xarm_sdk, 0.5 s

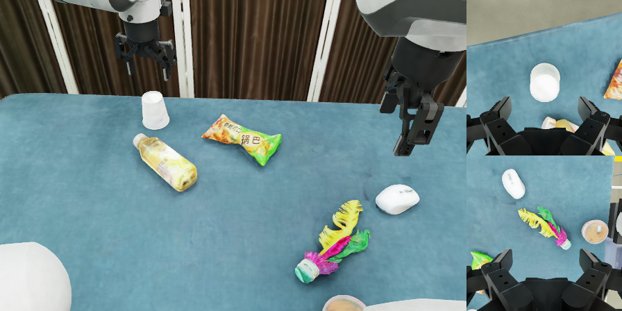R 332 -246 323, 2 -1 -100, -100 -1 -2, 85. L 690 221 151, 0 1 -100, -17 -99 -1, 85. Camera -99 -26 695, 69 3 -72, 6 -100 2
right.set_servo_cartesian([331.8, -245.6, 322.6, -179.0, -0.5, -89.3])
right.set_gripper_position(849)
left.set_servo_cartesian([689.5, 221.1, 151.0, -179.3, 0.1, -9.9])
left.set_gripper_position(847)

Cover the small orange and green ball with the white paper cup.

left.set_servo_cartesian([685.1, 222.6, 148.7, -180.0, 0.2, -9.7])
left.set_gripper_position(850)
